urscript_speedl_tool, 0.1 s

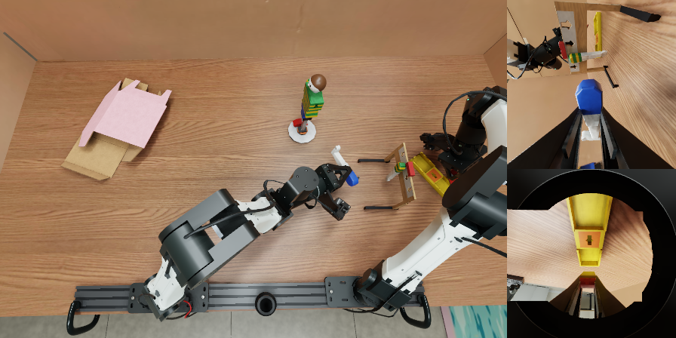R 543 708 246, 25 90 -35, 82 -1 57, 18. L 238 682 245, 87 22 44, -22 97 -5, 25. Camera 784, 0 94 35, 100 0 0

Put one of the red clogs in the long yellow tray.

speedl(in_tool([0.005, 0.000, 0.002, 0.00, 0.04, 0.00]), a=5) # right
rq_move(224) # right
speedl(in_tool([0.000, 0.000, 0.000, 0.00, 0.00, 0.00]), a=5) # left
rq_move(214) # left
